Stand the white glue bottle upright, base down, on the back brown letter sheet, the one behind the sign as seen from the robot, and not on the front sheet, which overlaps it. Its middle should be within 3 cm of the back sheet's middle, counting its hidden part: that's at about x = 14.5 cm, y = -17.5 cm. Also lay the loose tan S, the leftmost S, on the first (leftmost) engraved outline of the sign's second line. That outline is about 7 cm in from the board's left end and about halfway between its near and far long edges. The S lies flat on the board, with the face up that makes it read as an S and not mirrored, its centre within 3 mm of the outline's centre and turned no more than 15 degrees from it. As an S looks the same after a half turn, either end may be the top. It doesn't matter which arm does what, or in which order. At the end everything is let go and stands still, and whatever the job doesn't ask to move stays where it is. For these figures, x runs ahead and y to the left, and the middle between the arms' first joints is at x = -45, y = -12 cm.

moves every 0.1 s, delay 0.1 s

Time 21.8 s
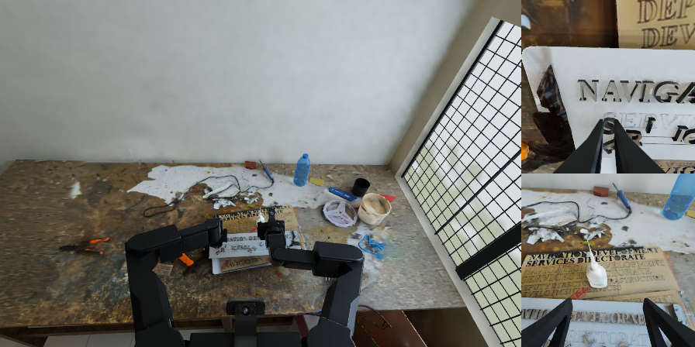C545 R518739406490553584599500512069e590710352 L460773391500600497600500509010e407698351

hold
hold
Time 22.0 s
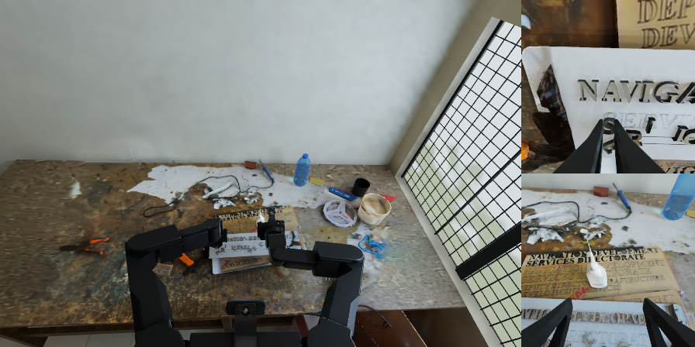C545 R518739406490553584599500512069e590710352 L460773391500600497600501509010e407698351

hold
L500494500
L500489500
L497486501
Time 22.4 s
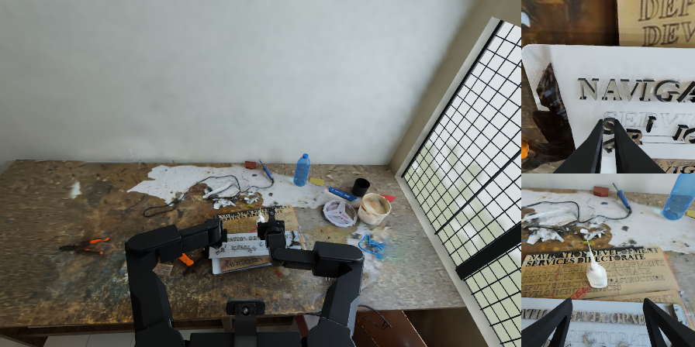C545 R518739406490553584599500512069e590710352 L460773391500600496600501510010e407697351

L492482504
L494490503
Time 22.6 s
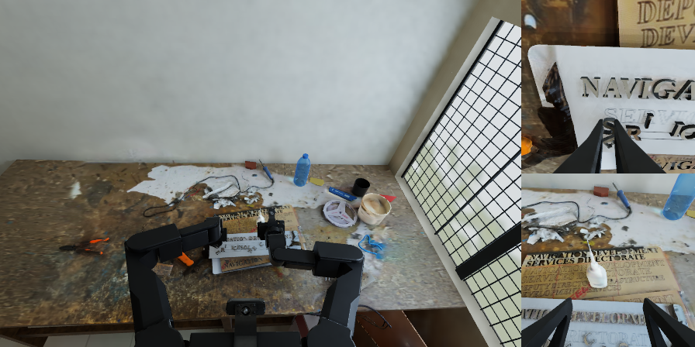C545 R518739406490553584599500512069e590710352 L460770391500600496600500510010e407696351

L496498502
L496502501
